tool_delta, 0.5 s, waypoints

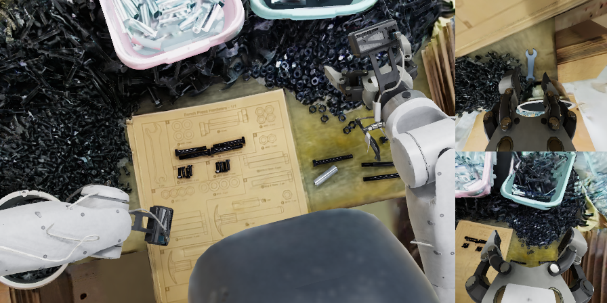R 219 1012 329, -28 58 77, 94 -1 35, 121. L -234 1202 54, -17 98 2, -14 0 -99, 39. Camera 1242, 0 99 16, 100 0 0

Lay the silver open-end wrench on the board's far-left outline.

L507502532500500502501
